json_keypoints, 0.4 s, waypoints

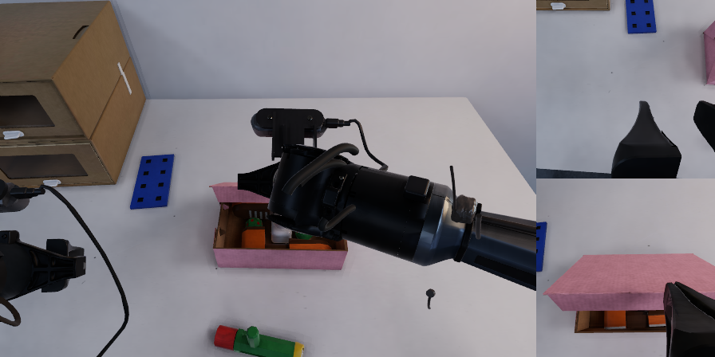R 319 -2 215, 68 -1 -74, -3 -100 -2, 0. L 199 302 210, 57 2 -82, 3 -100 -1, 45. Camera 10 31 575, 65 1 -76, -1 -100 -1
{"right": {"points": [238.3, -1.1, 303.4, 319.7, 8.1, 215.2, 319.2, -11.9, 214.9]}, "left": {"points": [130.7, 299.6, 308.9, 199.9, 269.8, 210.0, 198.1, 335.2, 210.6]}}

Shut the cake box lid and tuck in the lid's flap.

{"right": {"points": [253.4, -1.9, 304.7, 332.0, 6.0, 213.8, 331.3, -14.0, 213.7]}, "left": {"points": [130.5, 299.5, 308.9, 199.8, 269.4, 209.9, 198.0, 335.8, 210.7]}}
